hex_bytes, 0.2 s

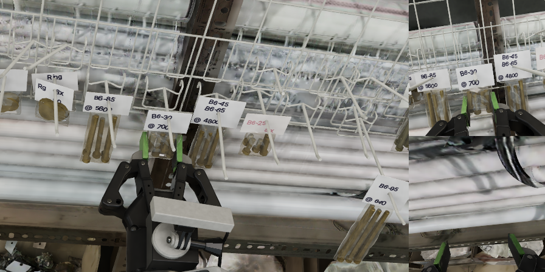R 643 775 712, -12 57 81, 99 2 14, 88. L 108 624 610, -10 -24 97, 99 1 10, 34. Camera 1454, 18 69 70, 97 -25 0

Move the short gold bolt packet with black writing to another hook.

8008008008008008000007F37F9814800800800FFD
